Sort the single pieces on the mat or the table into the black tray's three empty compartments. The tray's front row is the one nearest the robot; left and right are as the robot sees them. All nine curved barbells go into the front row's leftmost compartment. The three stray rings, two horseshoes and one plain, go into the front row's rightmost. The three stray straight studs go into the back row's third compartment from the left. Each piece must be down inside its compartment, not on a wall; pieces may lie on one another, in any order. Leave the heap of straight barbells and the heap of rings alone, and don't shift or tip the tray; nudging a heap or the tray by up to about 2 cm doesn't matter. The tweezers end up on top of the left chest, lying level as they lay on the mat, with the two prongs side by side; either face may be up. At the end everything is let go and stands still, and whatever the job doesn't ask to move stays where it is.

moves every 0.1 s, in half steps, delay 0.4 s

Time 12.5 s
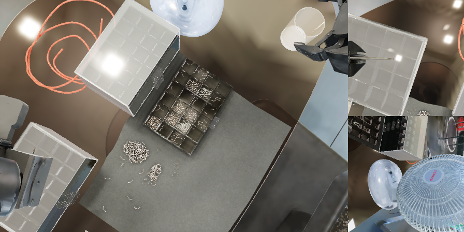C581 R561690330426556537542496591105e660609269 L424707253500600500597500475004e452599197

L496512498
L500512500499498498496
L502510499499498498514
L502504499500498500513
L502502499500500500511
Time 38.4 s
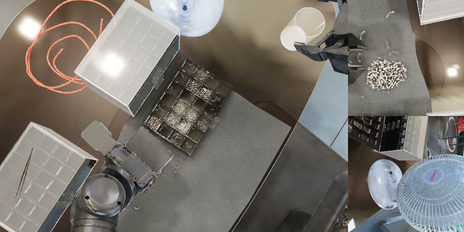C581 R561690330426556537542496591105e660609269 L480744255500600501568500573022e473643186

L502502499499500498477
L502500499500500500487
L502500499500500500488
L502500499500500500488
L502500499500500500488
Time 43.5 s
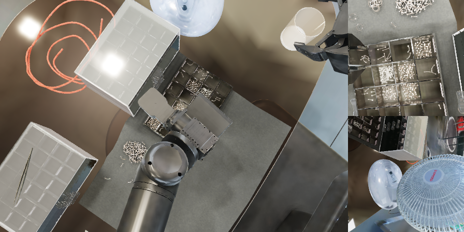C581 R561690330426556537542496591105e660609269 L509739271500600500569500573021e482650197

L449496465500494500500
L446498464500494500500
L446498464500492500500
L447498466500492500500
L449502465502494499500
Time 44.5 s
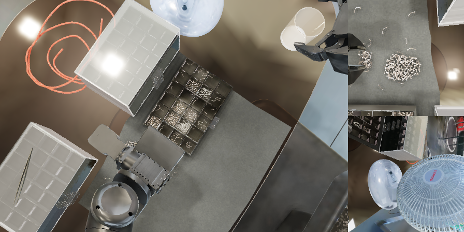C581 R561690330426556537542496591105e660609269 L486738253501600500560500580021e473644180

L479508483
L477508482
L482506488500498500500
L483504490
L488502494
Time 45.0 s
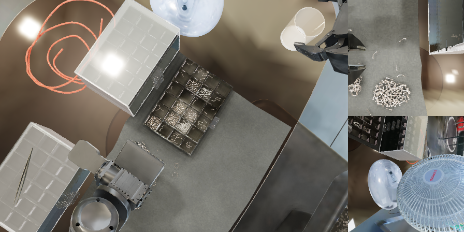C581 R561690330426556537542496591105e660609269 L477740247500600500557500582021e472642175

L489502495498498501500
L487504495
L485504493
L487502495500498500500
L489502495
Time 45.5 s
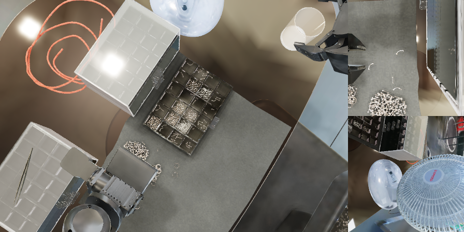C581 R561690330426556537542496591105e660609269 L473741244500600500556500583021e471641173

L493500497
hold
hold
hold
hold
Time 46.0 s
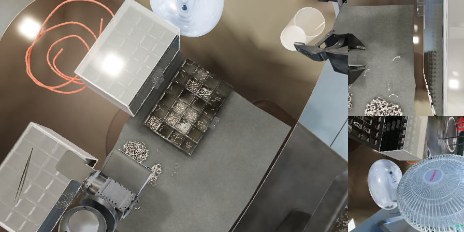C581 R561690330426556537542496591105e660609269 L471742243500600499555500584021e471641174

L490500507
L482500513
L465500524
L456500531
L450502530
L457506525
L473514514
L488518504
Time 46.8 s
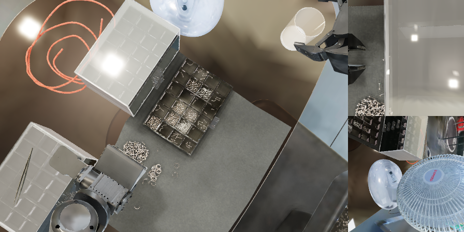C581 R561690330426556537542496591105e660609269 L467742246501600500555500583021e470640177

L498520497
L499516498
L501512497
L501508497
L501504497500500500479
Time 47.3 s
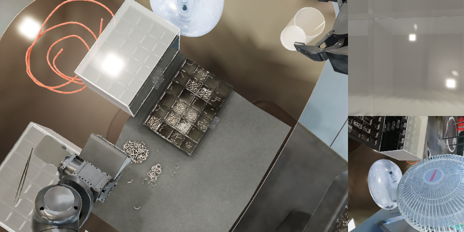C581 R561690330426556537542496591105e660609269 L459744251500600500555500584021e469639185

L503502498500500500479
L503502498500500500488
L502502499500500500494
L502502499500500500494
L502502499500500500494
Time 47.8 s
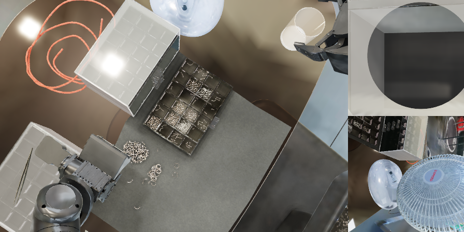C581 R561690330426556537542496591105e660609269 L459746251500600500554500584012e469640187

L502488499
L502474499
L501458502
L499446506
L496464508e499498484
L498484508e505506494
L504498502
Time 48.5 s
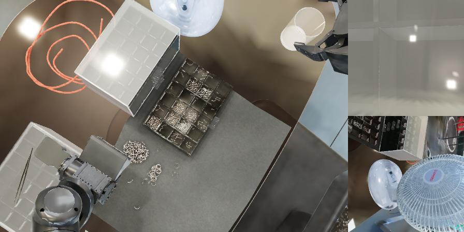C581 R561690330426556537542496591105e660609269 L459744250500600499555500584006e469639185

hold
hold
hold
L520498511500498500494
L541498518
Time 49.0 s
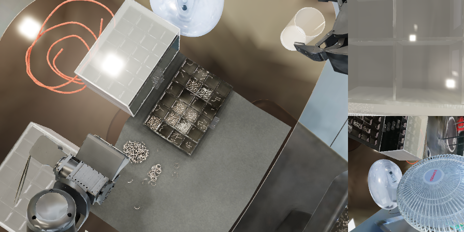C581 R561690330426556537542496591105e660609269 L459738250500600500554500584006e469639181

L563500527502496499494
L567500527502494499494
L570500527502494499494
L567498527502494499494
L567498527502494499494
L566500525500494500494
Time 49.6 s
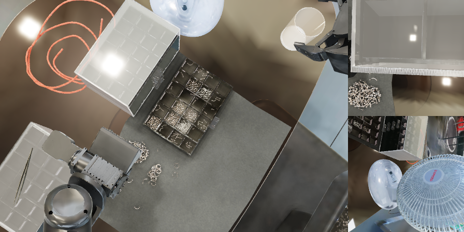C581 R561690330426556537542496591105e660609269 L467737254499600500552501585006e471642181

L566500525499494498494
L567500527499494498494
L568500524500494500494
L569500523502494499494
L542502512
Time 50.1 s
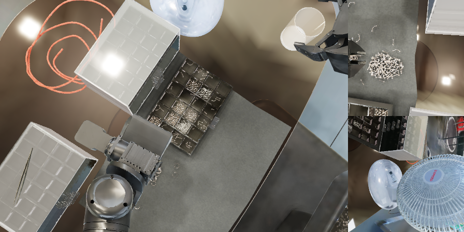C581 R561690330426556537542496591105e660609269 L484737261500600500547500588006e477648183

L537502511
L535502512498496501494
L544502514
L526504506
L519506504500498500494
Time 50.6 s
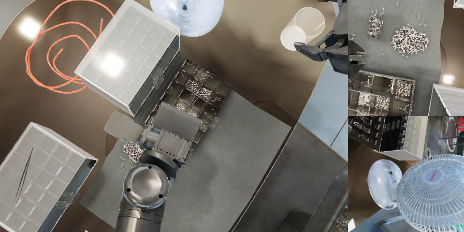C581 R561690330426556537542496591105e660609269 L497737266500600501543499590006e484652186

L518506505
L522508504
L517506503499498498494e496496512
L514506503e494494512
L507504503
